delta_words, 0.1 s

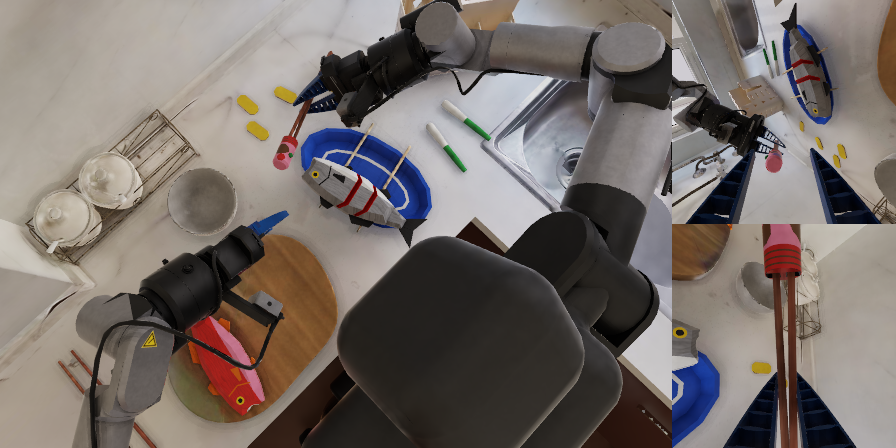R -60 896 407, -84 51 -19, -53 -71 46, 15. L -99 824 176, 60 54 59, -53 82 -21, 54. Camera 1240, 0 98 21, 100 0 0

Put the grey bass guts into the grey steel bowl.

R tipaway 0 close 8 L right 16 up 24 away 15 tipaway 5 ccw 1 tipleft 4 open 1
